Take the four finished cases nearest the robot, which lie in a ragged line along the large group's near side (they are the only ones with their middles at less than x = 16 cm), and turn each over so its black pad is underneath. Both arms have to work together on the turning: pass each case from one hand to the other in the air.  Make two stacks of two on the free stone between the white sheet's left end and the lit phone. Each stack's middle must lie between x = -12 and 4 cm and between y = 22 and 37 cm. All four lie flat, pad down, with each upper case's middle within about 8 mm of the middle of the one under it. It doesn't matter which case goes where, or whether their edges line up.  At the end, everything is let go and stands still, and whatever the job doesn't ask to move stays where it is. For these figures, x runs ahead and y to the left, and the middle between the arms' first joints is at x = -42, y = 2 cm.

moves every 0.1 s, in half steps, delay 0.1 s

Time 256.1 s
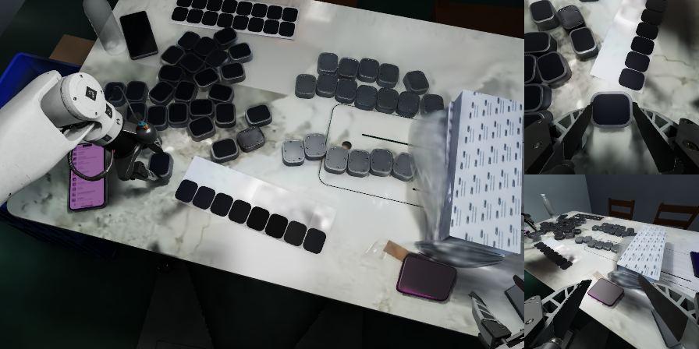C565 R598662278478556580596501526082e553646179 L450696345545589497501497400060e395620273

L502478491490486472490
L502480489490486472490
L504480489487486470490
L504480489487486470490e489496488
L504480489489486470490e489496488
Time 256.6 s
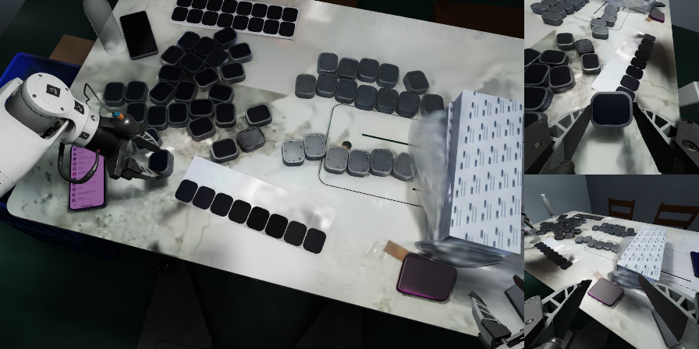C565 R598662278478556580596501526082e553646179 L453689342569572496511485402060e393621270

L500480490490486473490
L504480489488486472490
L505480487487488470490
L505482487489486470490
L508480488489486470490
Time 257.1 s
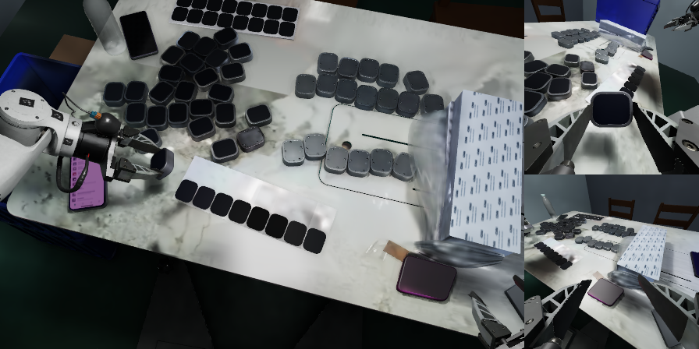C565 R598662278478556580596501526082e553646179 L454682340586550500517472406060e391623266

L505482487488486472490
L506480489487486470490
L507480486487488470490
L507482486489488470490e497508484
L508480488489488470490e496508482
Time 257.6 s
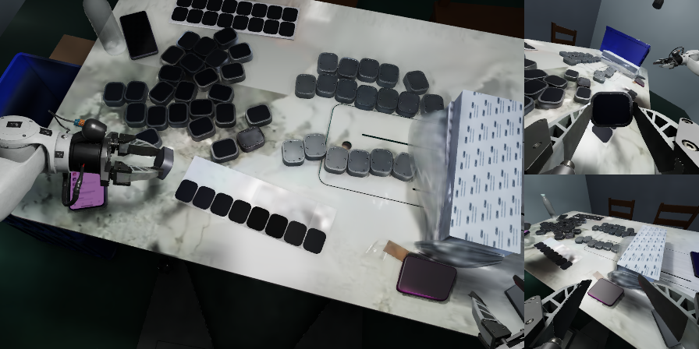C565 R598662278478556580596501526082e553646179 L457675338597524508517458411060e391626261

L503484487488488472490
L506480489487486470490
L504492489492492483490
L501502494
hold
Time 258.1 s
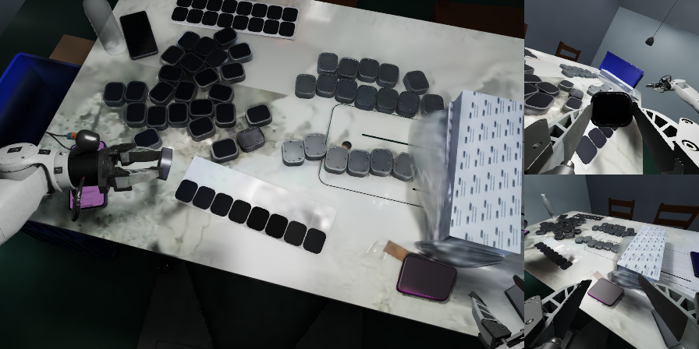C565 R598662278478556580596501526082e553646179 L458672335599507514516448416060e391629257

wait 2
R498500502e500500500
R492496512505498503500e501502504
R483492524508498509500e502504508
R475490536513496514500e503508512
R465486548516494517500e503510516
R459482558519494521500e504510520
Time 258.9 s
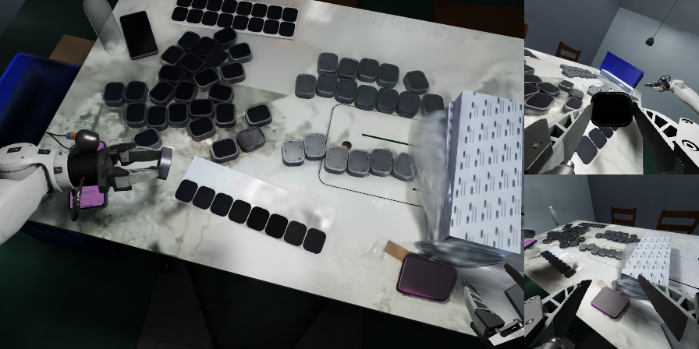C565 R594659285471546584595507529082e553648181 L458672336599507514516448416060e391629257

R452474563522494526500e503512522
R449472566523494530500e502514526
R444466571524492534500e504514528
R440462574524492538500e505514532
R438460575523492540500e503516534
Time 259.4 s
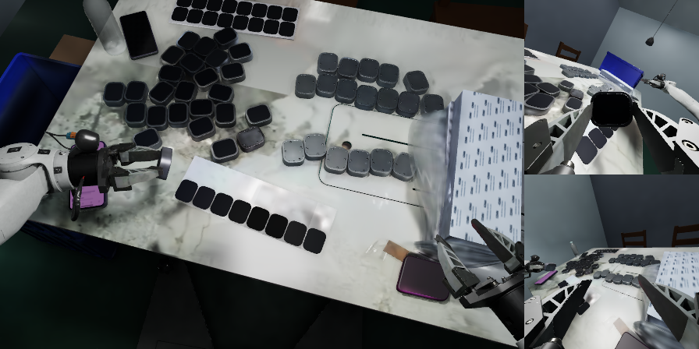C565 R580650303457517589589526538082e554651188 L458672336599507514516448416060e391629257

R438458573522492544500e504516536
R436458573518492547500e504514538
R436460571515490550500e505514542
R434462572511488551500e505514544
R434470572505488552500e506512546
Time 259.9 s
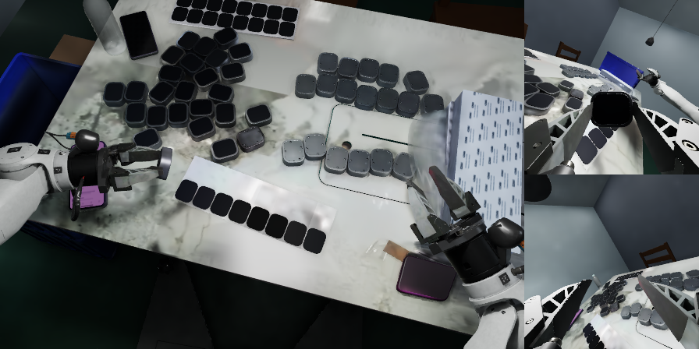C565 R564639321452481585567555550082e555654197 L458672336599507514516448416060e391629257

R431476570502484555500e504510546
R426484567495482554500e504510548
R421494568489482552500e504508546
R414502566484480550500e504506546
R407512561481476547500e504504548
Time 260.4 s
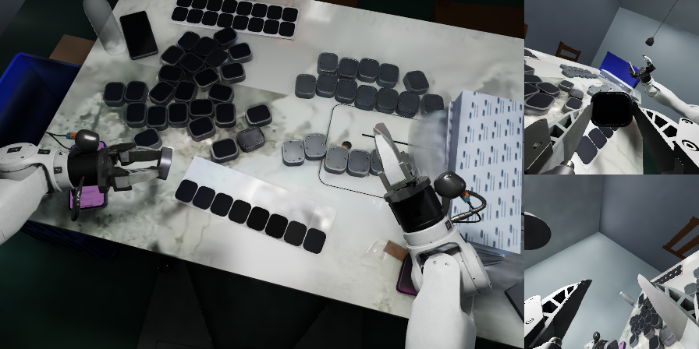C565 R548635337455463581529580553082e556657207 L458672336599507514516448416060e391629257

R400520556477474544500e506502548
R393530552472474541500e506502546
R385538543471472535500e503500544
R380544534468470531500e503498544
R378548524465468528500e505498542
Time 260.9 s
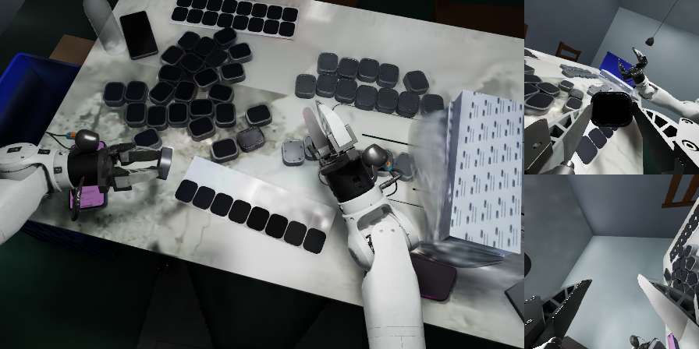C565 R519643351450465579480594529082e557657220 L458672336599507514516448416060e391629257

R378554512464468522500e505496540
R380558503465468518500e504496538
R384560492466470515500e504494538
R392560484466472511500e503494534
R401562476467472509500e503494532
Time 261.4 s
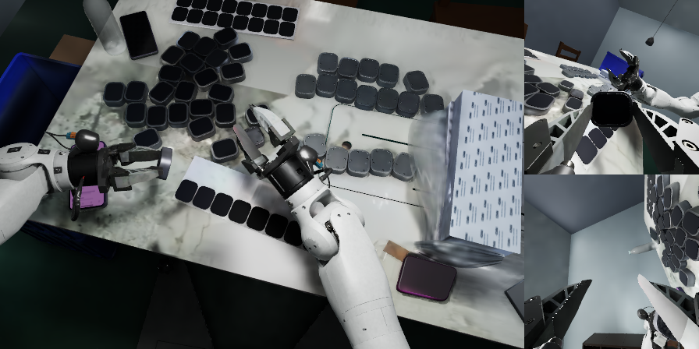C565 R489658351434480573460591489082e558656229 L458672336599507514516448416060e391629257

R410558472471474506500e503492532
R420558468472476504500e504492528
R432552468474478502500e504494526
R444550469475480499500e503494522
R455542471480484500500e502494520
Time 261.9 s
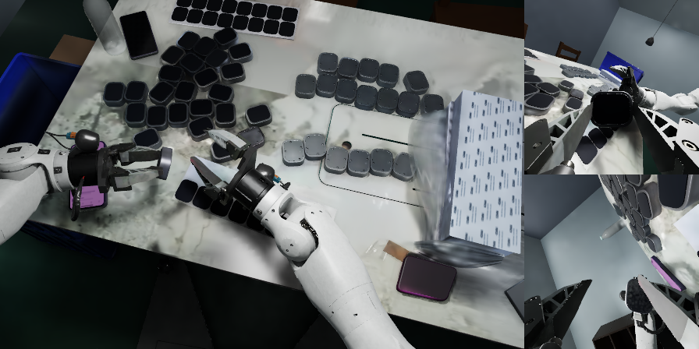C565 R470671344421494561461582458082e558654236 L458672336599507514516448416060e391629257

R464536473484486499500e501494516
R471532478487488499500e501496514
R481520486492492500500e500496510
R488512490494496499500e501498506
R495504495e500498502
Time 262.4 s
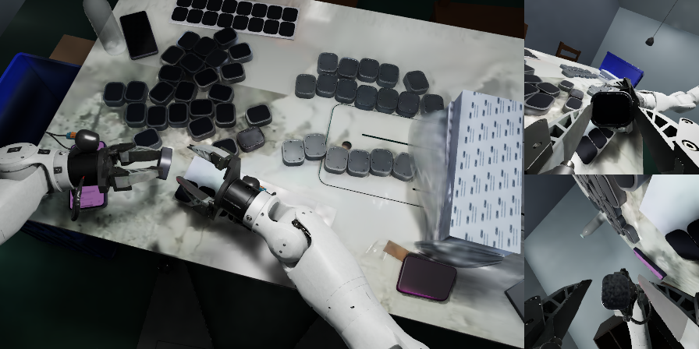C565 R463678339416500554465577446082e559653239 L458672336599507514516448416060e391629257

hold
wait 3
R492496500
R485494497
R483490496
R485492495
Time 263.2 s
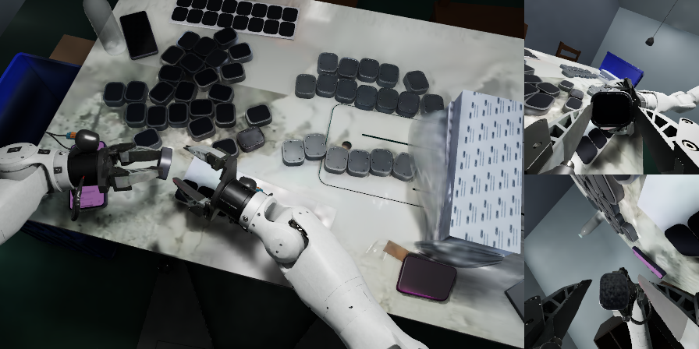C565 R461677338416500554465577446082e558653239 L458672336599507514516448416060e391629257

R485496495
R485496495
R487496495
R489498494
R489498494
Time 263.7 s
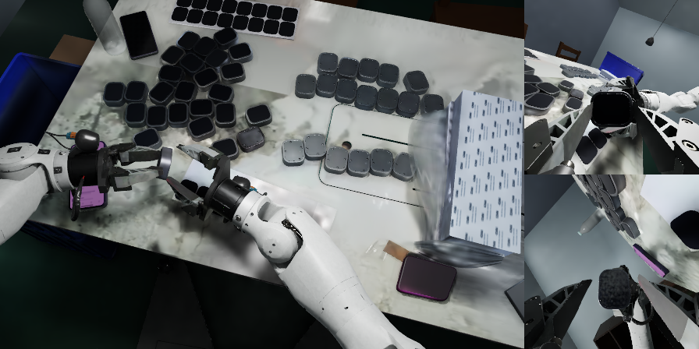C565 R459676338416500554466577446082e557654239 L458672336599507514516448416060e391629257

R491498496
R491498496
R491500496
R489498496
R491498496
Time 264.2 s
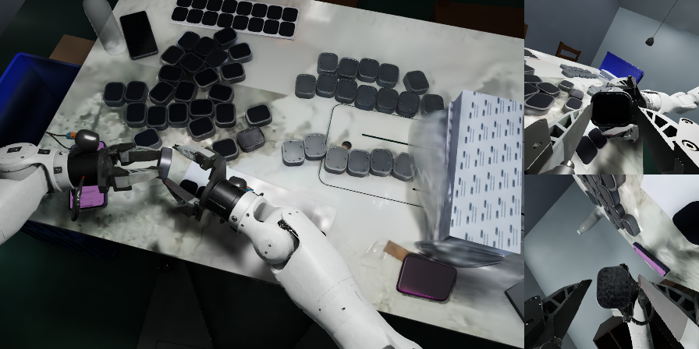C565 R457675338416500554465577446082e556654239 L458672336599507514516448416060e391629257

R491498496
R491498496
R489498496
R491498496
R491498496
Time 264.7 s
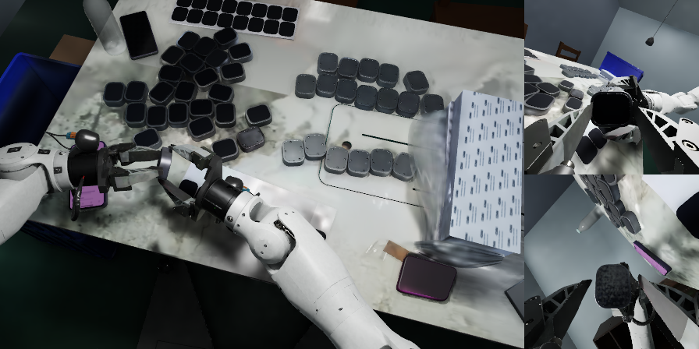C565 R455674337416500554465577446082e556654239 L458672336599507514516448416060e391629257

R493500495
R495500497
hold
hold
hold
R498500498500500500460
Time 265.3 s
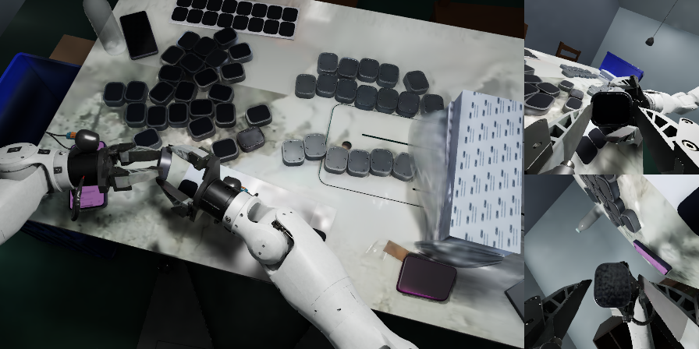C565 R454674337416500554466577446082e555654239 L458672336599507514516448416060e391629257

R498502498500500500460
R500502498500500500470
R497504497500498500488
R497504497500498500489
R497504497500498500489
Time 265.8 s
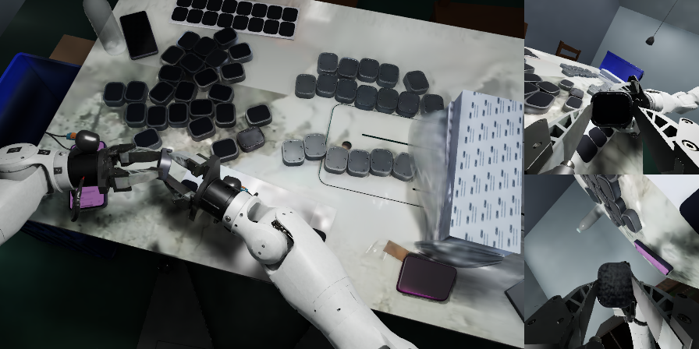C565 R454674337416500554465577446050e555654239 L457673335599508514516448416060e391629257

R497502497 L502496502
R497502497 L502496500
R497502497
R499504496
R499504496
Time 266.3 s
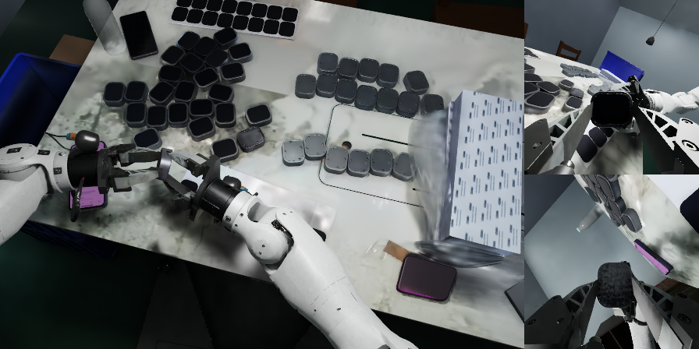C565 R454674337416499554465577446050e555654239 L457672335599508514516448416060e391629257

R497504497
R497504497
R497504497
R497504497
R497504497
R497504497
R497504497
R497504497
R497504497 L500498502500500500515
R497504497 L500498502500500500515
L500506498500500502510
R503496503 L497510497
R503496503 L497508497
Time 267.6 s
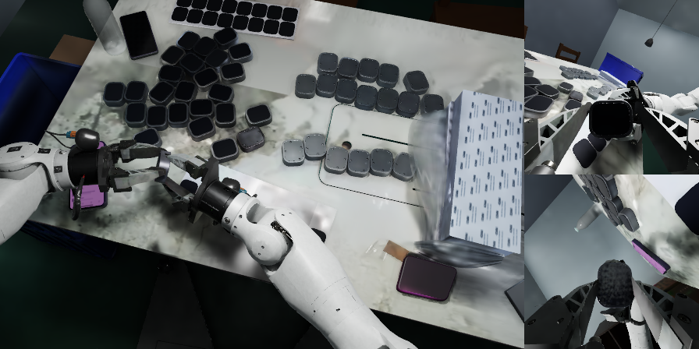C565 R454675336415500553466577445050e555654239 L458671336599506515516448416074e391629257

R503496503 L498506498
R503508497 L485504497
R502518489 L475502497
R499526486504496489490 L471500498501500504500
R497526484508492480490 L472500502501500506500
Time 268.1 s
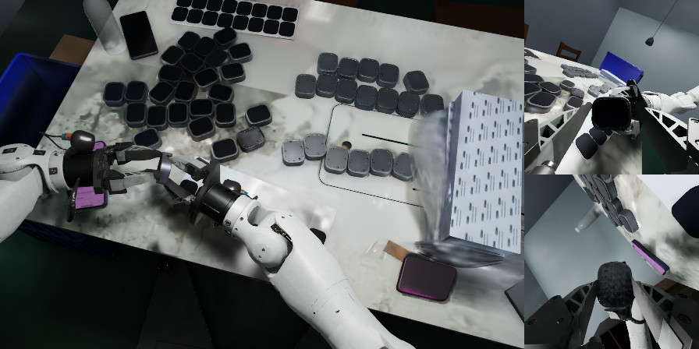C565 R454677335415502552468578446050e556654239 L454672335599508515517448416074e390628257

R499516488515490474490 L475506509501500514500
R497514486518488470490 L481512516503500522500
R497512486518486468490 L486512519503502522500
R495510487518486468490 L488512521503502522500
R496510489520486467490 L489512525503500522500
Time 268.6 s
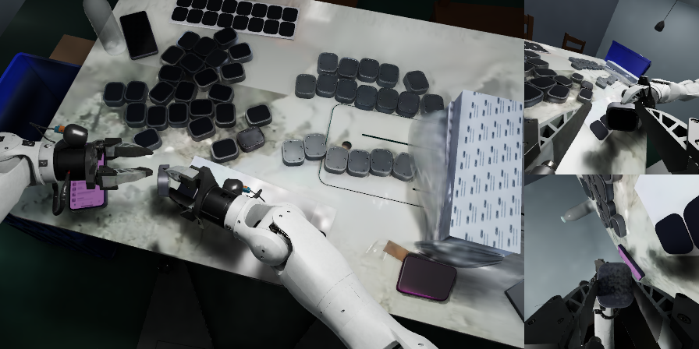C565 R453682331412519545497590457050e560652242 L449676339596525514525453415074e388624259

R493510487520486467490 L491510523503500522500
R495510487518488468490 L491512523503500522500
R495510485518486470490 L490512521503502522500
R495510485520486469490 L492512522503502522500
R495510487520486467490 L493512524503500522500
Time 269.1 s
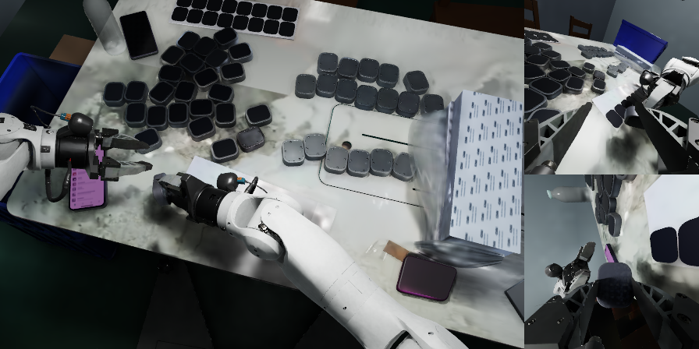C565 R452686327416538539529592474050e563649247 L447680344589544514533460415074e387621262

R493508485518486468490 L492512522503500522500e498482517
R493508487518486468490 L492512522503502522500
R493508487518486468490 L491512523503502522500
R491506488520486469490 L493510524502500520500
R491508486520486469490 L496512521502502520500
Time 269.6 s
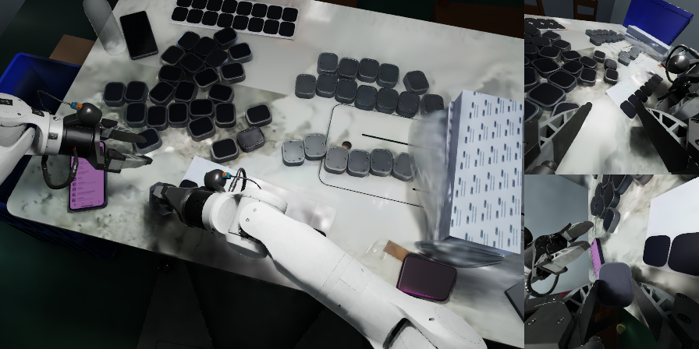C565 R451690324426556536558581494050e563646253 L444685349578561515541469414074e388618265

R492510483518486470490 L497512523503502522500
R491506486518486470490 L497512523503500522500
R493508485518486468490 L497512523505502522500
R490508484518486468490 L496514521502502520500
R491508486518486470490 L497512523502500520500
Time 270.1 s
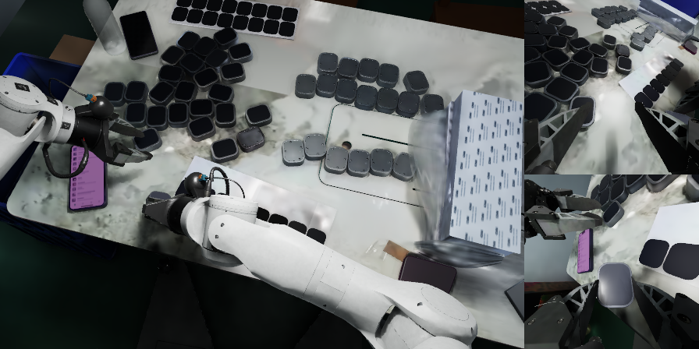C565 R450693320441571539579559514050e560643258 L442690354564575515545479413074e389617269

R492502490511490483490 L499506516503500512500
R494504491509492484490 L503504512502502510500
R498508492513492477490 L497510513501502514500
R494506491512490481490 L499508515501502514500
R496506491510492481490 L499508515503500512500
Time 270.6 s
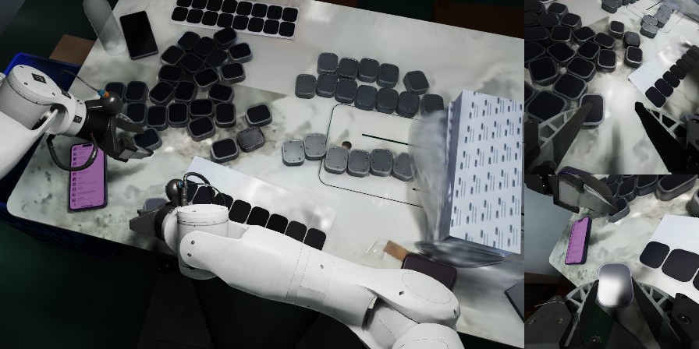C565 R448695318450576542587542527050e555641263 L440692358554583515547486413074e392616272

R499506494510494481490 L499508515503500512500
R494506491509492484490 L498508511501500512500
R499506496509494484490 L500504510500500510500
R499504496509494486490 L498504511502502508500
R499504496508494488490 L498504511502502508500
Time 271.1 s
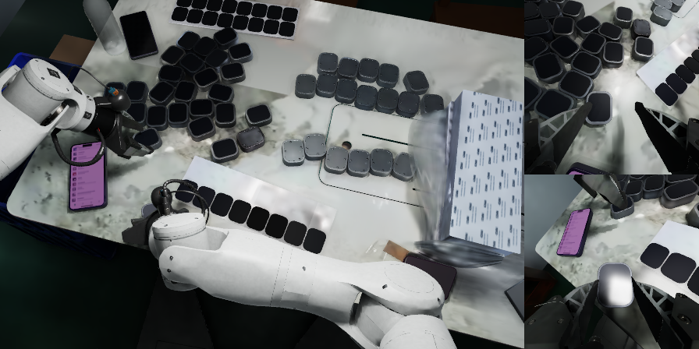C565 R448696316460579546590526535050e551640265 L439695360545588516548491413074e393616275

R499506496506494489490 L500504508502500508500
R499504496506496489490 L502504508501500506500
R500504498506496490490 L501504506501500506500
R498504498506496490490 L499504506499500506500
R502502500505498493490 L501502506
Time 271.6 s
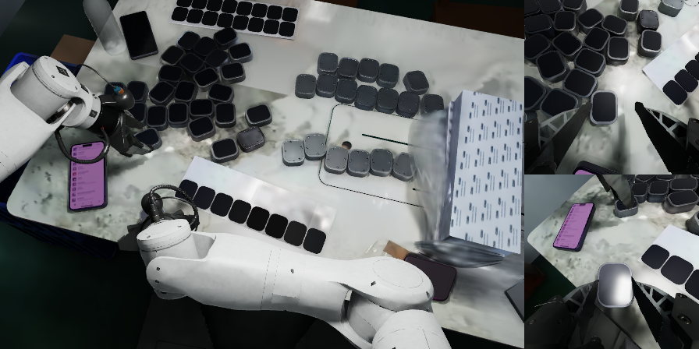C565 R448698315465580548591516539050e548640266 L438696362539590517549495413074e395616276

R500502498505498493490 L501502506501500504500
R502502498504496491490 L499504506501500506500
R497502497504496491490 L501504506501502506500
R500504498506498490490 L501502506501502506500
R499504496506496490490 L499504506501500506500
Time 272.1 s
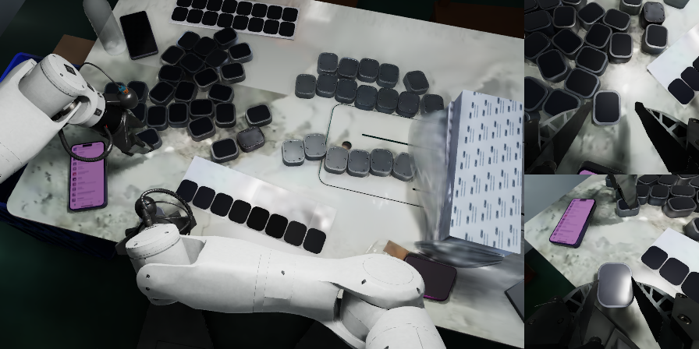C565 R447698314470581551590508542050e545639267 L438697363535592517548498412074e396616278

R500504498504496491490 L499504506501500506500
R500502500506496490490 L499504506499500506500
R500502500505496493490 L499502506
L503500503
hold
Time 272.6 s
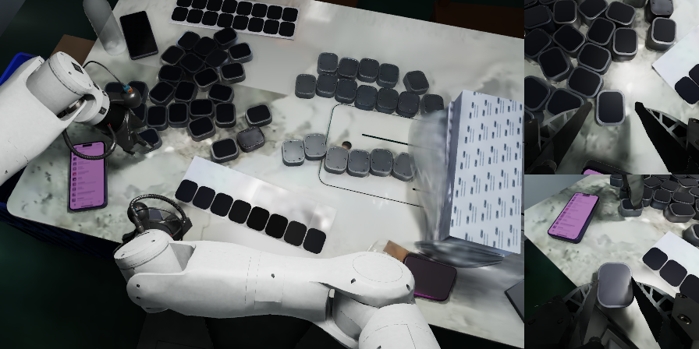C565 R447699313473581552589501545050e543639268 L437698365532593517549499413074e398616279

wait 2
R498504500 L500504500500500500491
R496506499 L500508502500500500491
R495508497 L500512502500500502495
R495508497 L500512500
R497508497 L500510498
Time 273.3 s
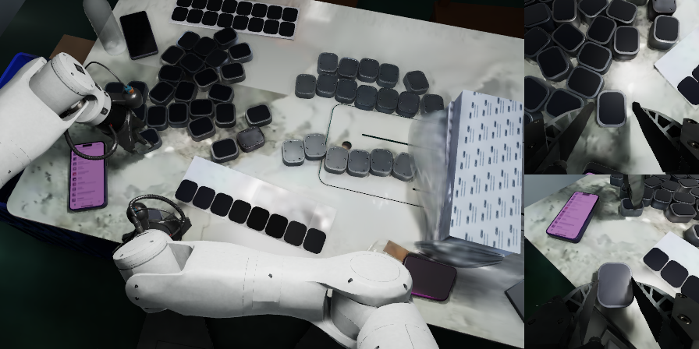C565 R446700314473581552589500545050e542639268 L438699365531593517548500413066e398616280

R497508497 L500510498
R497508497 L500510498
R497508497 L500510498
R497508497 L500512498
R497506497 L500510500
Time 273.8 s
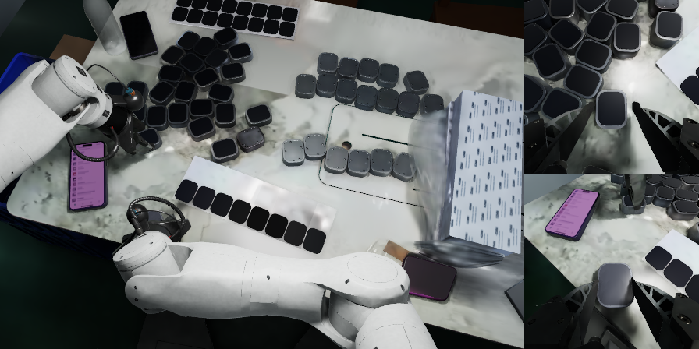C565 R446702313473581552589500545050e541639267 L438701365531593517549500413066e399617280

R498506498 L500508498
R500506498 L500508498
R500508498 L500510500
R500508498 L500512500
R500508498 L500510498
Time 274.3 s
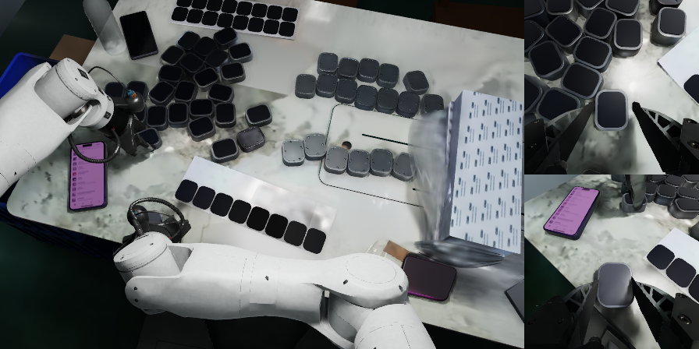C565 R446703313473581552589500545050e541639267 L438703365531593517549500413066e400618280

R499506496 L500508498
R499504496 L500506498
L500504498
hold
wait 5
R500500500500500500517 L500500500500500498472
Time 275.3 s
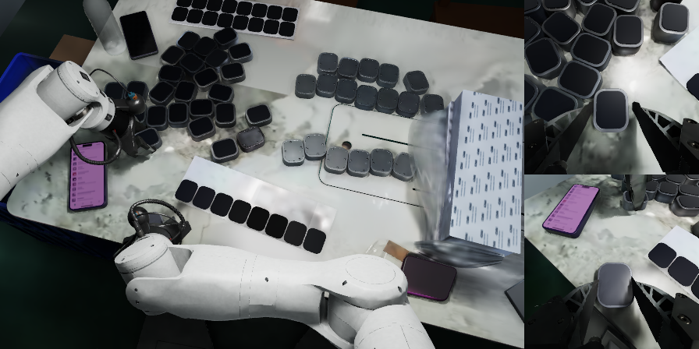C565 R446704313473581552589500545050e541640267 L438704365531594517549500413066e400618280

R500500500500500500517 L500500500500500498472
R500500500500500500512 L498500500500500500485
L500500500500500500489
L500500500500500500489
L500500500500500500489
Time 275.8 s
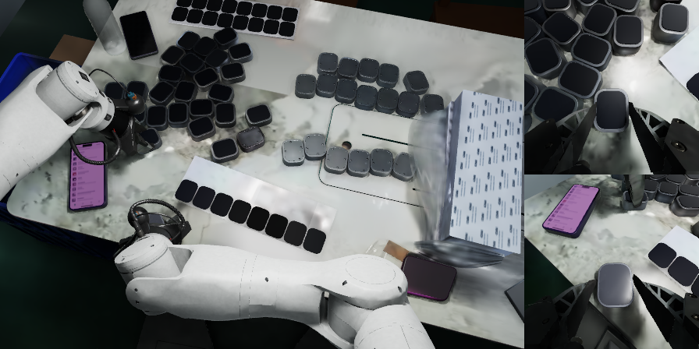C565 R446704313473581552589500545065e541640267 L437704365531593517548500412049e400618280

hold
R502490498 L500488500
R503478495 L500478500
R503472497499502504500 L498470502
R502470502496504509500 L499466504
R508476509490510519500 L503468497499500488490
R512480516486512528500 L509472492499500478490
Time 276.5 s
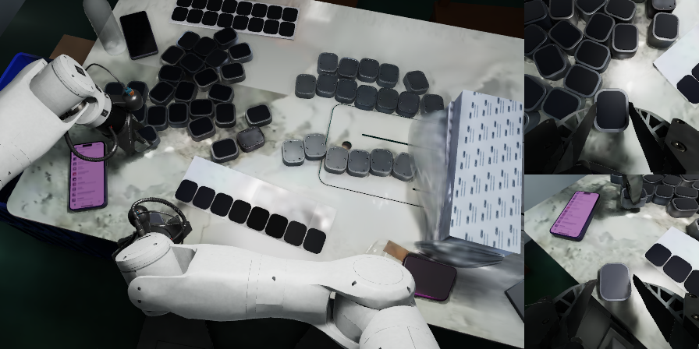C565 R446698312469581550590509542065e545640266 L439698364535592516548498412049e397616278

R516486517482514532500 L505480485499498478490
R516486517482514532500 L506484480499498478490
R514486517484514530500 L508484478499500478490
R514486519484514530500 L508486478497500478490
R514486519482514532500 L508486478497498478490
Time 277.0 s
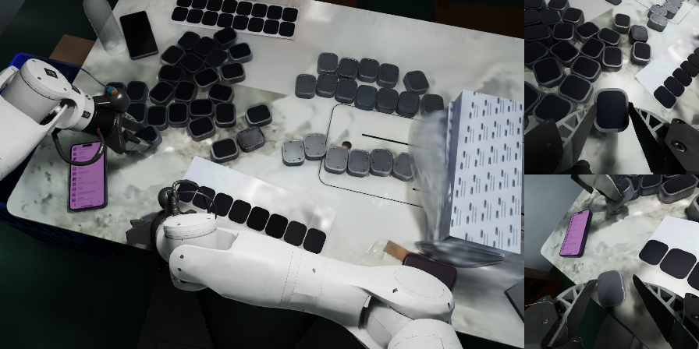C565 R450695316451576542587540528065e556641262 L441693359553583516546487412049e393617274

R517488521482514530500 L508486480497498478490
R514488519484514530500 L508488478497500478490
R515488521484514530500 L510486479497498478490
R517492521482514530500 L508486480497498478490
R517490523482514530500 L509486477499500478490
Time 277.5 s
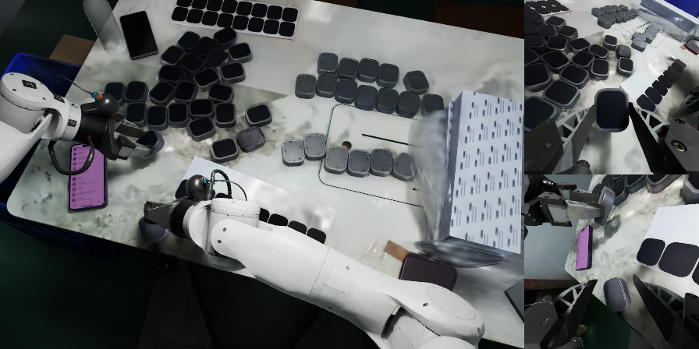C565 R452692321435566537573567510065e564643256 L445689354569571515543475413049e390618270

R517490521482514530500 L508488480499498478490
R515490521484514530500 L508488478497498478490
R515492521484514530500 L509488477497500478490
R515492521482514530500 L510488479497500478490
R515490521482514529500 L510486481497498478490
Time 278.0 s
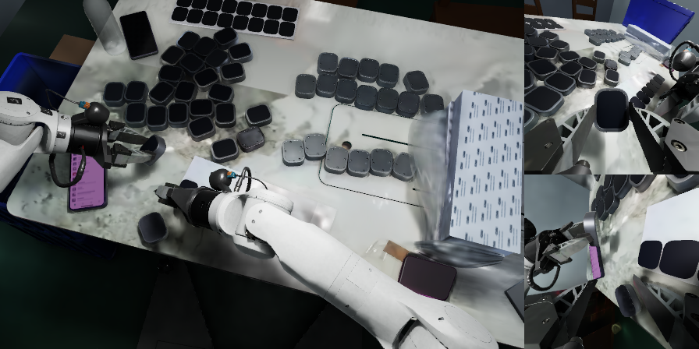C565 R455689325422551536551586490065e567645251 L447685349582555514537466414049e389620266

R515490521482514529500 L512486481497498476490
R513488522482514530500 L512486479499500476490
R513490522484514530500 L512488481499498478490
R511490520484512530500 L512486481497498478490
R508488519484512530500 L512486481497500478490
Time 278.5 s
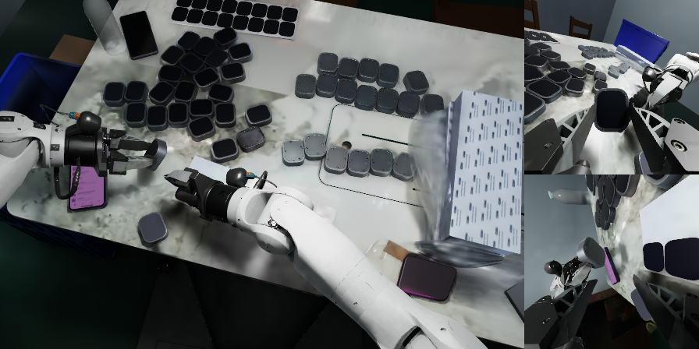C565 R457686330415535539526593473065e567647247 L450681344591538514531458415049e389623263

R507494515490508519500 L508494490499500486490
R507492513488508519500 L510492490499500486490
R506484519486512528500 L513482485498498480490
R507486521484514530500 L515484483497498478490
R504486520482512530500 L514486481499500478490
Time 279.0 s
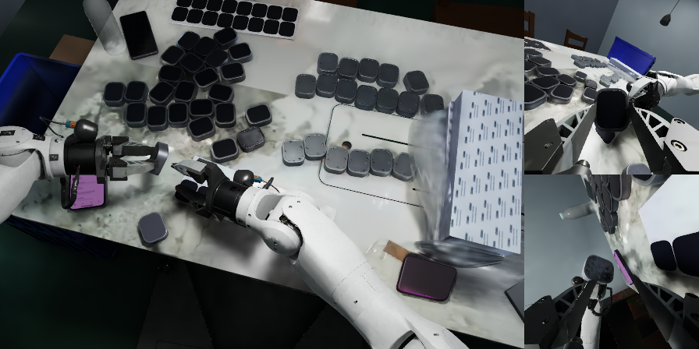C565 R459682334412519545498591458065e564650244 L454677340597521514523452416049e390626261

R504484520482512530500 L515484484499500478490
R504482520482514530500 L515484484498500480490
R500482518482514532500 L515482484499500488490
R498482519484512532500 L515482484499498494490
R500492510489508517500 L507488492
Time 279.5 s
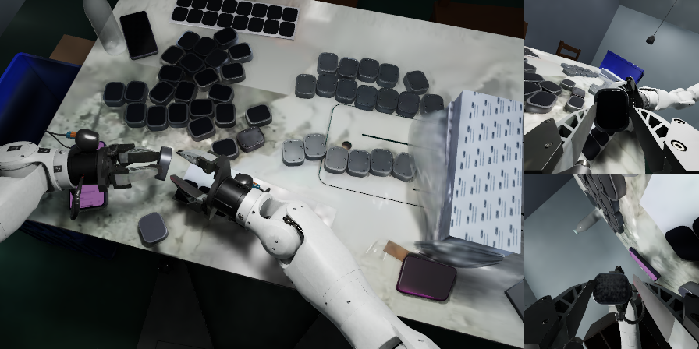C565 R459678339415501553468578446065e559652241 L458672336599508514516448416049e391628259

R503498503 L501498496
R500496502
R503496503
R503498503
R503498503
R500498502
hold
R493490495502500500514
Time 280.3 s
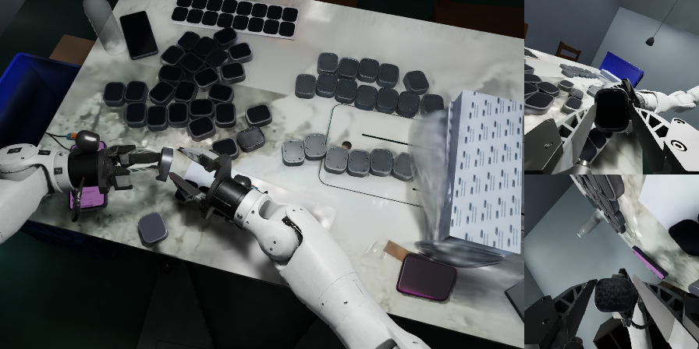C565 R459678340416501554466577445065e557653241 L458672335599507515516448416049e390628257

R484484491502500500514
R479482486500498502508
R476484483
R479486486
R487492488
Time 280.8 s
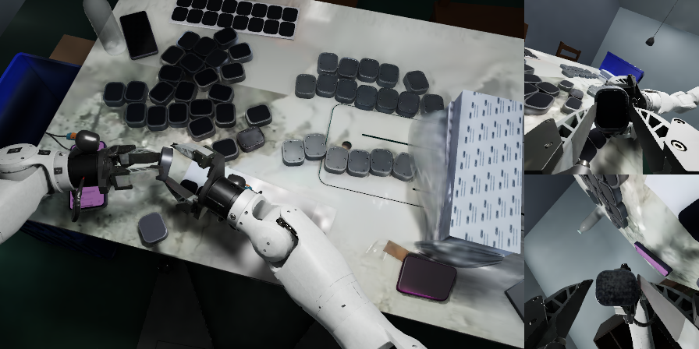C565 R456673338416500554465577446079e557654240 L458672335599507515516448416049e390628257

R494500493
R497504497
R497504497
R497502497
R497502497
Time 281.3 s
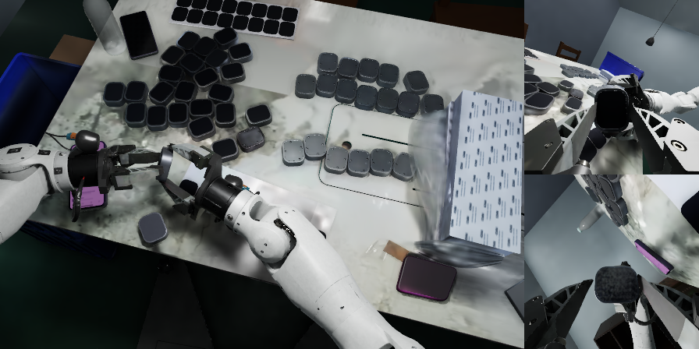C565 R455673337416500554465577446079e557654240 L458672335599507515516448416049e390628257

R497502497
hold
hold
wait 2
R500498500500500500470
R500498500500500500470
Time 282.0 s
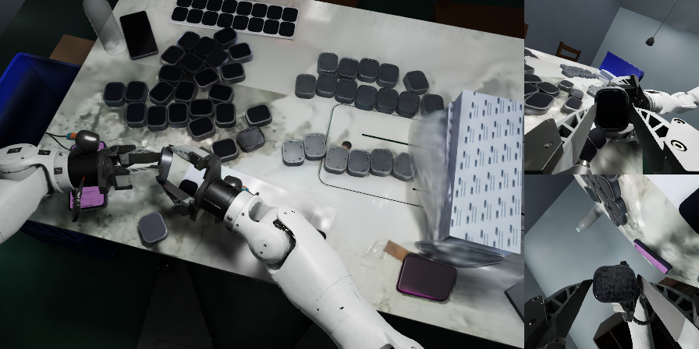C565 R455673337416500554466577446067e557654239 L458672335599507515516448416049e390628257

R500500500500500500482
R500500500500500500489
R500500500500500500489
R500500500500500500489
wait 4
L500500500500500500515
L500500500500500500515
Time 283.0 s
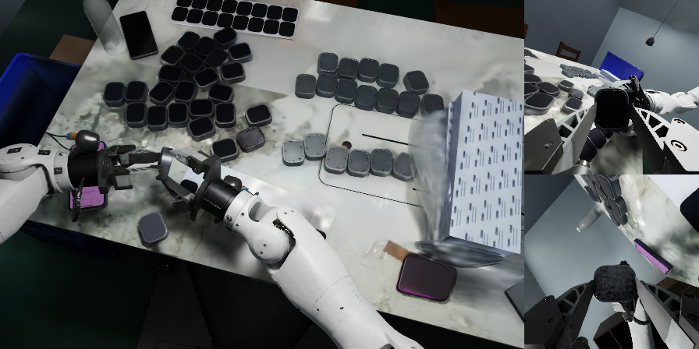C565 R455673337416500554466577446061e557654239 L458672335599507515516448416052e390628257

L500500500500500500511
hold
hold
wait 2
R501510494 L487500499
R499520488 L475498497
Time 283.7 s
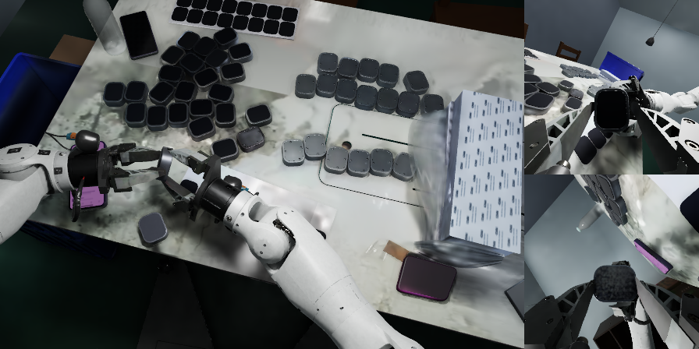C565 R455673337416500554465577446061e557654239 L457672335599507514516448416063e390628258

R501528484 L472500502
R501526484 L477502507
R502522481 L491506516501502504500
R504520479 L503510522502502508500
R502518479505496487490 L508508527503502514500
